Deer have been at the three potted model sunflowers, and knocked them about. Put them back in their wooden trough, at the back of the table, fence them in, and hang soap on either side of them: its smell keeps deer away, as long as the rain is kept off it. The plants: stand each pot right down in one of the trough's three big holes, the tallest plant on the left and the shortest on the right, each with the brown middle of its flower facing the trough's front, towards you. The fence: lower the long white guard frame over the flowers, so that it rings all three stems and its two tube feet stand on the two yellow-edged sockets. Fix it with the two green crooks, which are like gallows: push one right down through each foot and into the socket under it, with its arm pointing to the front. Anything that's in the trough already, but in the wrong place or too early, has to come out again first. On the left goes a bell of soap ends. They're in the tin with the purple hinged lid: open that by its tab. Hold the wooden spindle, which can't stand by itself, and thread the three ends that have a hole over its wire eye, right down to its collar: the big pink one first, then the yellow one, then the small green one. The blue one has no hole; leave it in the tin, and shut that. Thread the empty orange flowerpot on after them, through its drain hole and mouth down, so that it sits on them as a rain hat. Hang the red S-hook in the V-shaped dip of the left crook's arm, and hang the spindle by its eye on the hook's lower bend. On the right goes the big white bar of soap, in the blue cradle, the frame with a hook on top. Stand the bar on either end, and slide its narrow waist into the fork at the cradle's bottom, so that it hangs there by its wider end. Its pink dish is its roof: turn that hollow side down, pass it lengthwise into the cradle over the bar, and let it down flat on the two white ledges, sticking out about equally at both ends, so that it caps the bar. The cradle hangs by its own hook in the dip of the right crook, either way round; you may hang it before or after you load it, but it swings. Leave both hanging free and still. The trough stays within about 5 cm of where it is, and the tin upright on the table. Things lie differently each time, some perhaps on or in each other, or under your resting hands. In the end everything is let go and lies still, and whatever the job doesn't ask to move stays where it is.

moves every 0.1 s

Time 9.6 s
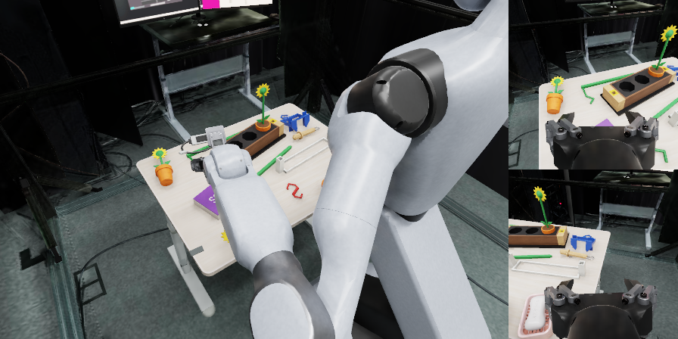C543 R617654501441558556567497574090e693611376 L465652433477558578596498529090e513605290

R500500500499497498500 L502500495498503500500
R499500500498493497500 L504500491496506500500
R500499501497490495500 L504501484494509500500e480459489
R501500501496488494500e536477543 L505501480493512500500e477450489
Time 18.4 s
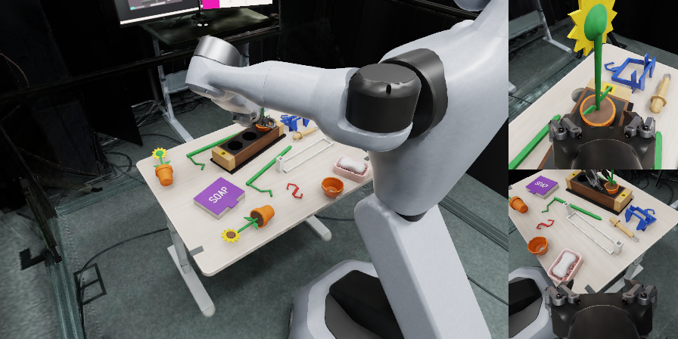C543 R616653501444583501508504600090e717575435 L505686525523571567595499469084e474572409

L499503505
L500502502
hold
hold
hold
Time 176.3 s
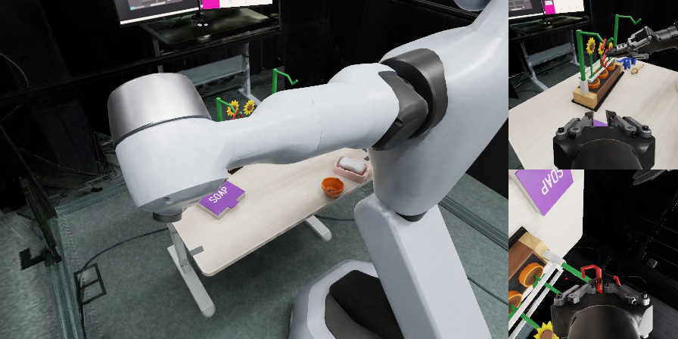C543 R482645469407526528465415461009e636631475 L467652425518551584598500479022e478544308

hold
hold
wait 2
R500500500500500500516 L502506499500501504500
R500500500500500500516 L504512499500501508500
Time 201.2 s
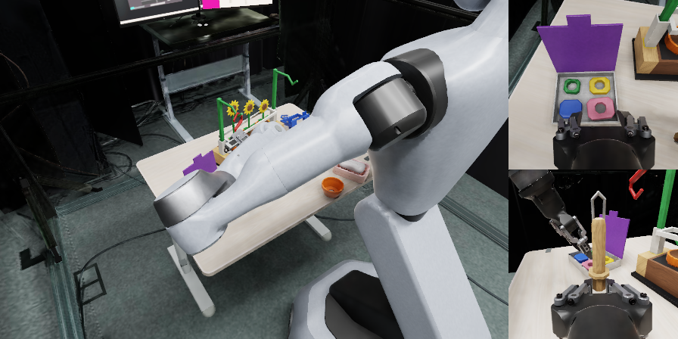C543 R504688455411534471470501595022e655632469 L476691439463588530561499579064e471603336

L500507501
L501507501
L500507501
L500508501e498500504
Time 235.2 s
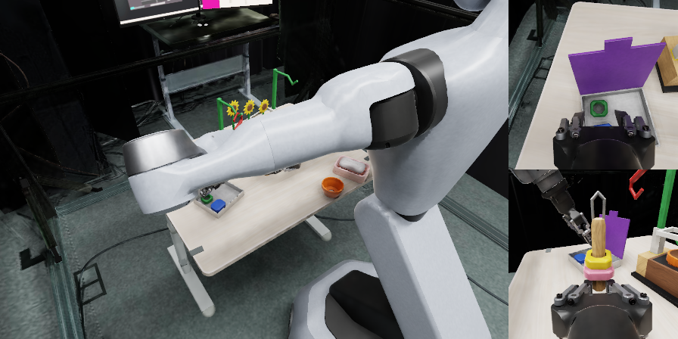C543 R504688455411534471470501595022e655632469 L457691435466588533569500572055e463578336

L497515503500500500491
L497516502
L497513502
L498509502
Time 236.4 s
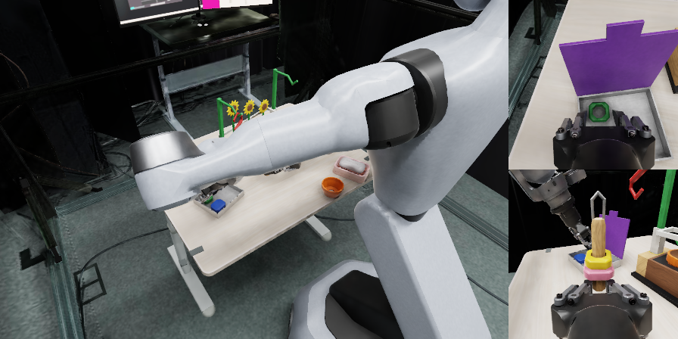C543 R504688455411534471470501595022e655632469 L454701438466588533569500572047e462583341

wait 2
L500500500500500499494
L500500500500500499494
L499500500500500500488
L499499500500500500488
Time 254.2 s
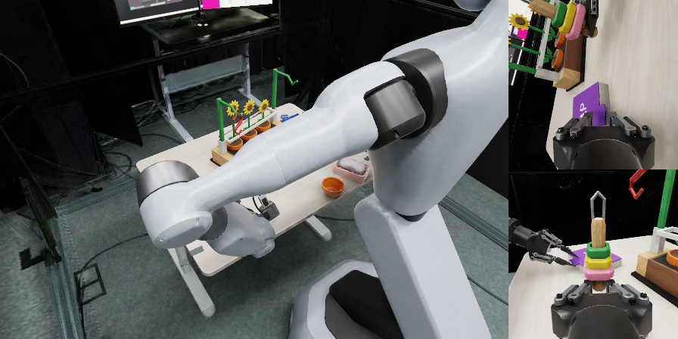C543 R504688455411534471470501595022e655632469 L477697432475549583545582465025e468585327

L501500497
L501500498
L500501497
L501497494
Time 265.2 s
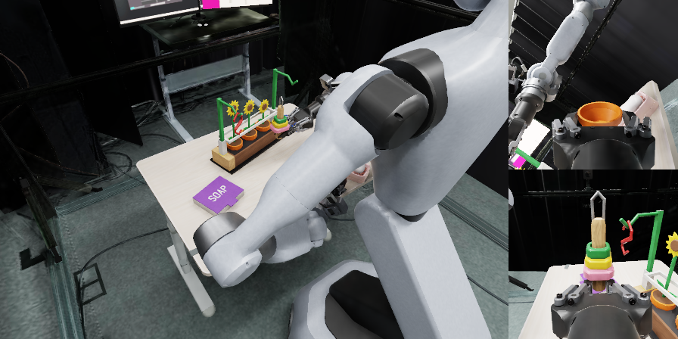C543 R514655465417533455452499588022e663619480 L567673452546500589553580473076e485620330

L494486499512497514490
L493486497511497514490
L492484497511497514490
L491483496512497514490
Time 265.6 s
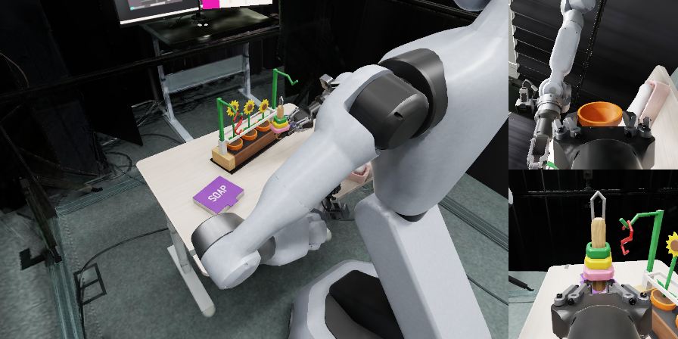C543 R514655465417533455452499588022e663619480 L565668451543494590535593490076e484618329

L490482495512497514490
L489482494511497515490
L488480494511497515490
L487479493511496514490
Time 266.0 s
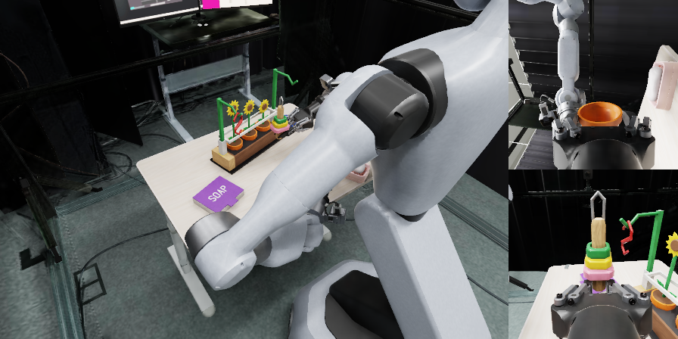C543 R514655465417533455452499588022e663619480 L560661448541488590513599507076e483614326

L487479493511496514490e498490489
L487478492511496514490
L484477492511495514490
L484477491511495514490
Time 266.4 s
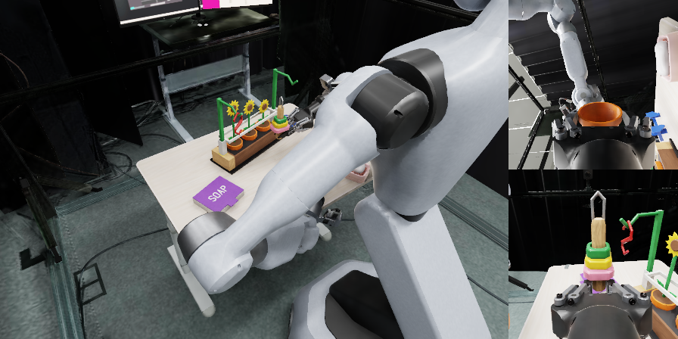C543 R514655465417533455452499588022e663619480 L554653445538483591493597522076e481610323

L485477491511496515490
L485477492511496515490
L483477493510495515490e499486487
L484477494510495515490e501486485
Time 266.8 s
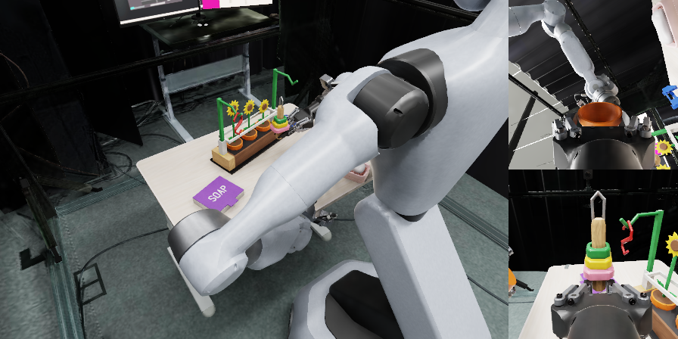C543 R514655465417533455452499588022e663619480 L548645442537477590470588535076e479604319

L482478496509494515490
L482479497509494515490
L483478498508494516490
L483479500507494516490e508488480
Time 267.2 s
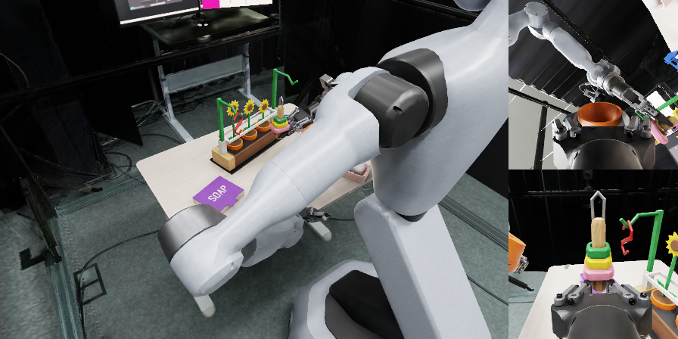C543 R514655465417533455452499588022e663619480 L540635441535474590444571543076e479597314

L482478501507494516490e518494472
L480480503507492516490
L480479505506492516490
L480479508505491516490
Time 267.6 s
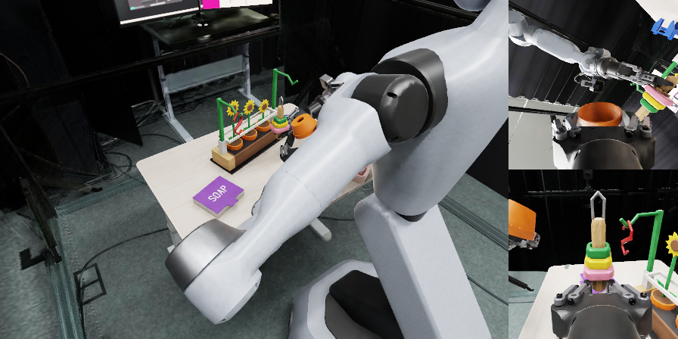C543 R514655465417533455452499588022e663619480 L532628442532474591424551541076e485594305

L480480510504491516490e516498483
L481481512503491516490
L481482514503490516490
L482481515502490516490e511503491
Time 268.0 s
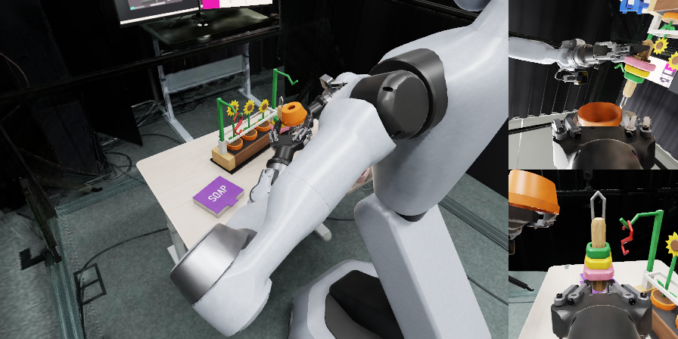C543 R514655465417533455452499588022e663619480 L525622447526477594411531532076e487593301

L484483514501491514490e517509488
L488486509502494508490
L491490507502496507490
L491492508501495508490e520515492
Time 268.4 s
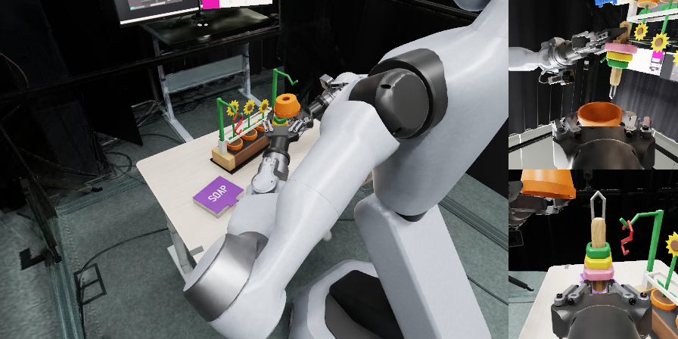C543 R514655465417533455452499588022e663619480 L519618452520480596404514523076e493596298

L491490508501495507490e526520490
L492491506501496505490
L495494504501497504490
L497495503501498503490e517513496
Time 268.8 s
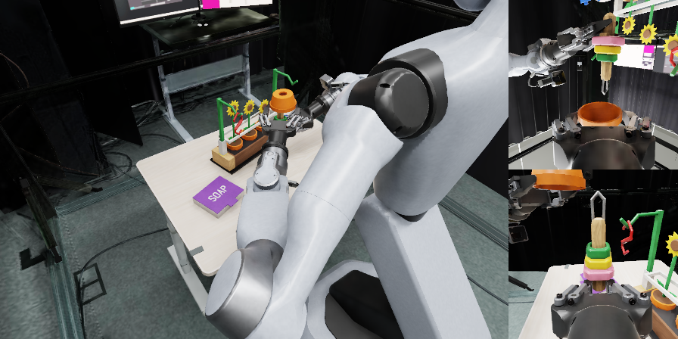C543 R514655465417533455452499588022e663619480 L517615454517481597402507518076e499601295

L496495504500498503490e520516496
L495494504500497503490
L496494503501498504490
L497495503501498504490
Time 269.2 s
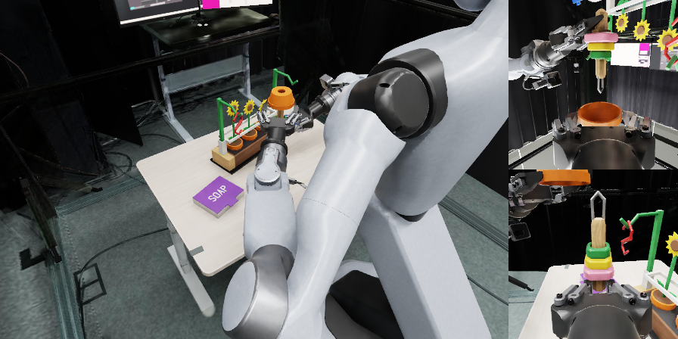C543 R514655465417533455452499588022e663619480 L515614455515482597401502515076e504604294

L497496503e514512499
L499496502e513511499
L499497501
hold
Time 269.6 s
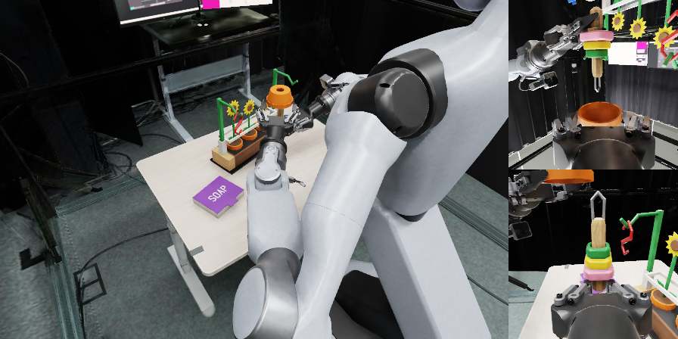C543 R514655465417533455452499588022e663619480 L514613456513481597401500514076e507608295

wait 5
L502501512
L504502524
L503503530
L503505531501501500490
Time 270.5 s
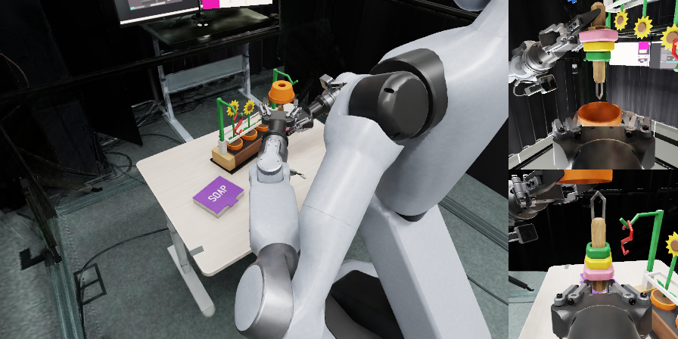C543 R514655465417533455452499588022e663619480 L516614465514481597401500515076e507616301

L502510520
L500515509
L500518503
L499518501
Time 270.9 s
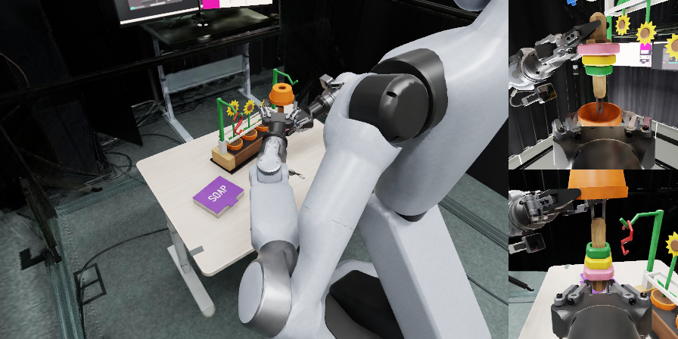C543 R514655465417533455452499588022e663619480 L517620469515481597401500515076e508622306

L499518500
L499518500
L499518500
L499518500
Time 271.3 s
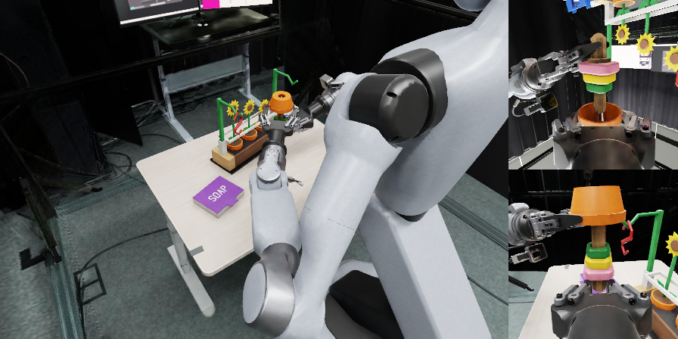C543 R514655465417533455452499588022e663619480 L517626469515481597401500515076e510624307

L499518500
L500518500
L500519500
L499519500
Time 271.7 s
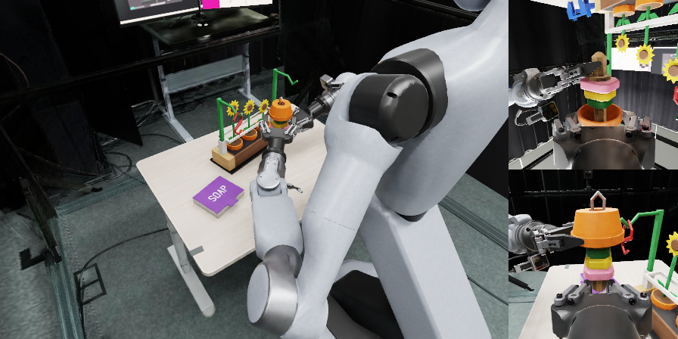C543 R514655465417533455452500588022e663619480 L517632469515481597401500515076e511626308

L499518500
L499516500
L500513500
L500510499
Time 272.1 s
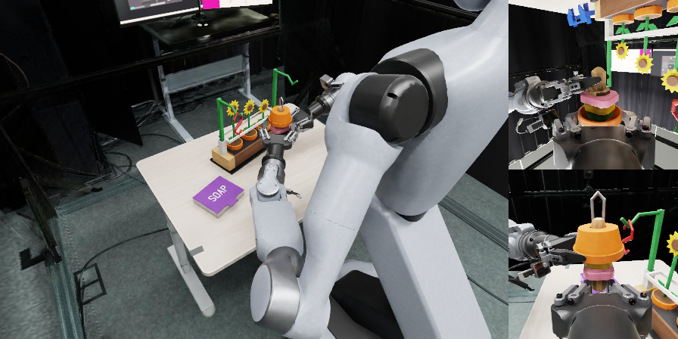C543 R514655465417533455452500588022e663619480 L517638469515481597401500515076e513628310

L500507500
L500508500e509505501
L500509499e511506501
L499509499
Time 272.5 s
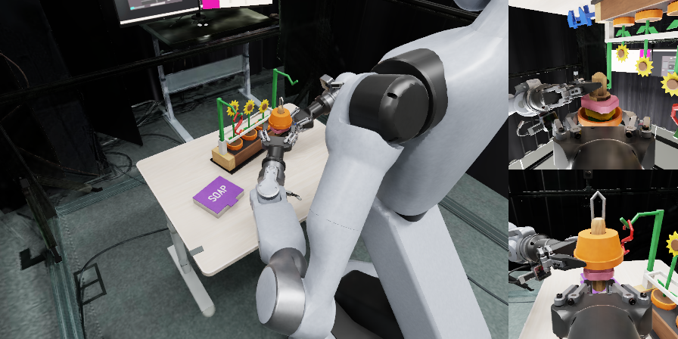C543 R514655465417533455452500588022e663619480 L517640469515480597401500515076e515629310

L499510499
L499507499
L500505499
L500503499
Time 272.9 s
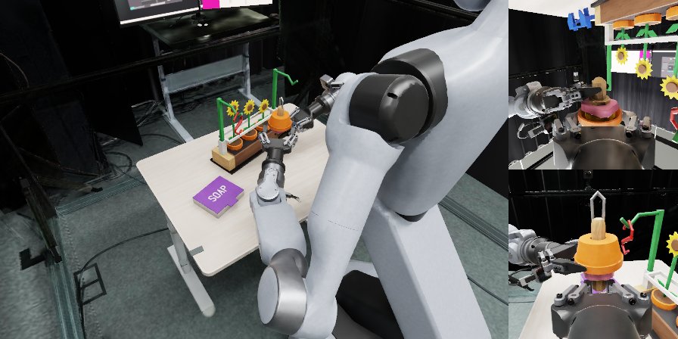C543 R514655465417533455452500588022e663619480 L517642469515480597401500515076e516630311

L500503499
L500503499
L500502499
L500502500
L500502500
hold
L500502500499500500515
L500502500499500500515
L500500499500500501513
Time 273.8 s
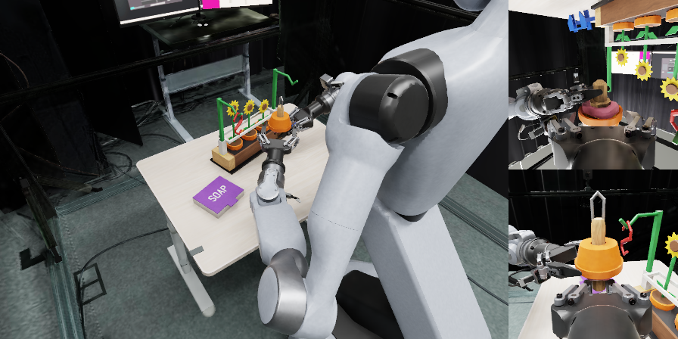C543 R514655465417533455452499588022e663619480 L517643469515481597401500515086e516630311

R500501498
R500501498
R500501498
R500501498
R500501498
hold
L498501490
L496503480
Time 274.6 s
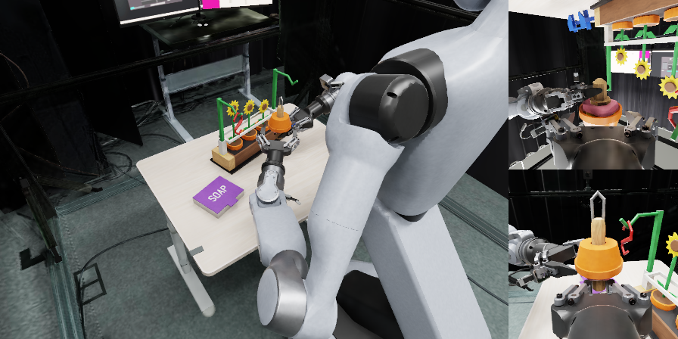C543 R514655465417533455452499588022e662619480 L516643466515481597401499515089e516628309

L495506471499500497500
L494505466499501494500e510484477
L495506471499501495500e516489481
R492508502498499500490 L490504473497500490500
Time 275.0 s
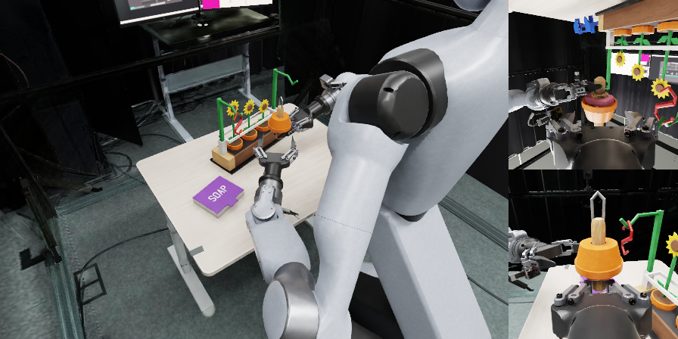C543 R513656465417533454452500588022e661619480 L514645454514481597402508516089e519622300

R484516503497499500490 L488503471496501483500
R478522506497500500490 L489503473496502484500e508485483
R476525507498500500490 L490503478496502486500e516492487
R479522507498500500490 L489501483497501489500
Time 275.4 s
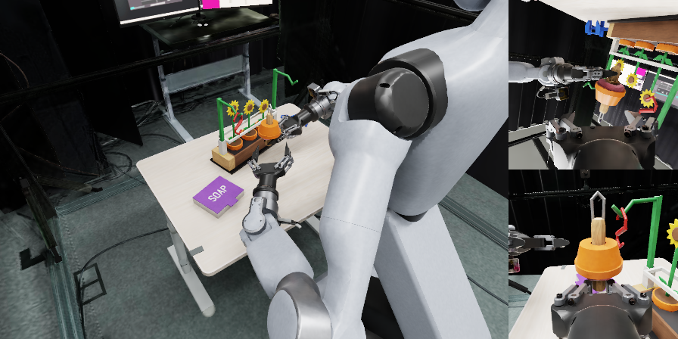C543 R505663466417531453451503587022e652624479 L510646445513483598406529517089e520616294

R479523507 L489501486497501489500
R476525509 L487501487497502488500e505494494
R477523507 L488502488497502489500e507496495
R478523508502500499490 L482502490497500488500
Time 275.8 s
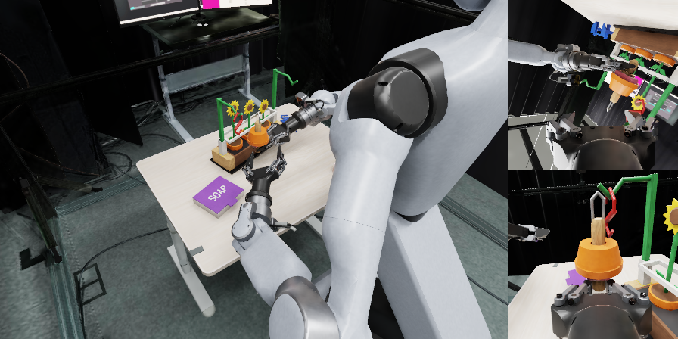C543 R495673468418530452451504587022e639628478 L504646439512486598413547518089e521613292

R476526508 L482502491497501487500
R478522506502500500490e470507493 L484502492497501489500
R482521506503500499490e474506493 L480503492497502487500
R482519508503500499490 L476503492496502483500
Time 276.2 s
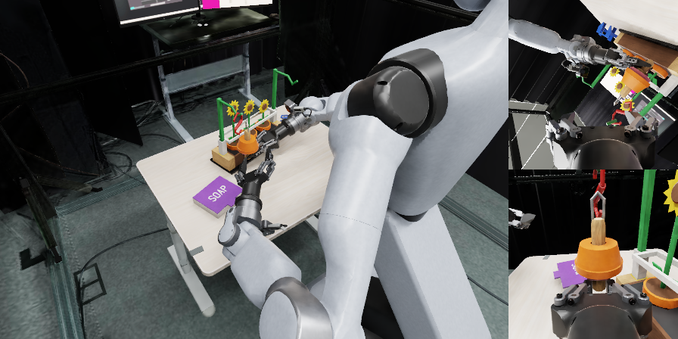C543 R486682469418533453450501587022e628630476 L496647436512488599426565517089e517610291

R489510506 L469503495495502483500
R497503504 L469501497496503483500
R501501503 L466501501496502483500
R501500502 L464501503496502483500
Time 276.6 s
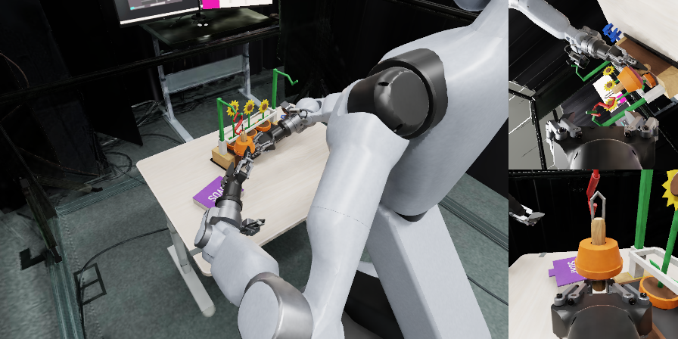C543 R484683470418533453450500587022e625630476 L484648435512492599447583514089e510607293

L463501507496502484500e474497512
L462501510497501485500e474498515
L475502508497501489500
L478503507497501491500
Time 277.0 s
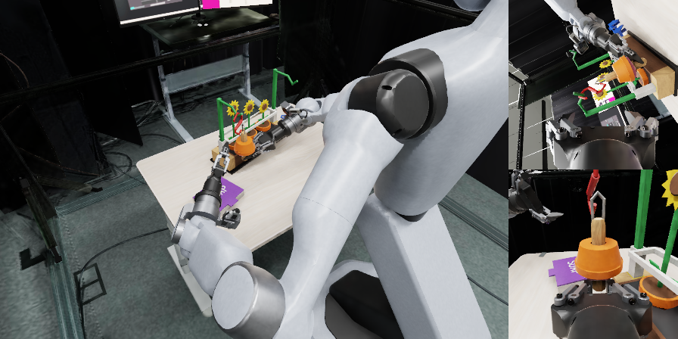C543 R484683470418534453450500587022e625630476 L472648438513494599463592511089e502607297

L478502508498501491500
L477501508498501492500
L482501507498501493500
L488500505499500496500
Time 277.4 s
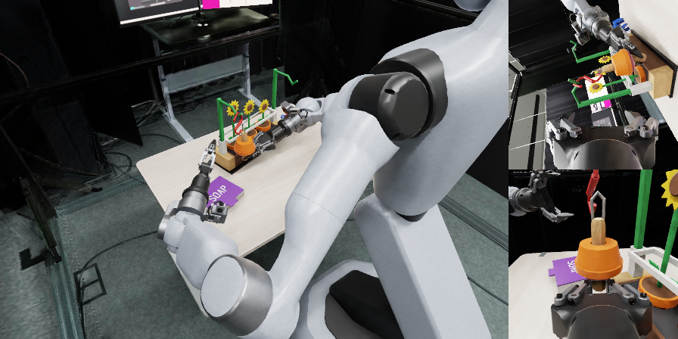C543 R484683471418534453450500587022e625629476 L464649441514495599475596508089e497608302

Re501496505 L491501504500500496500
Re501496505 L492501503500500496500
L491500503499500497500
L493501503499500497500e491496505
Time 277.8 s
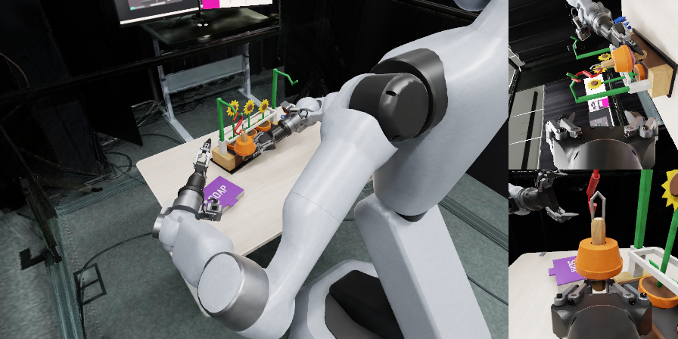C543 R484683471419534453450500587022e625628477 L460649443514496599479598507089e496609304

L493500503500500497500
L495501503500501497500
L494500503
L494499502500500498500
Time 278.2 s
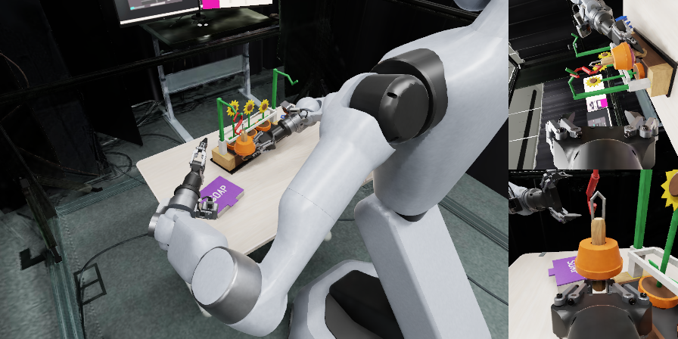C543 R484683471418534453450500587022e625628477 L458650444514496599482598506089e494608305

L497499501e493494501
Le494493501
hold
hold
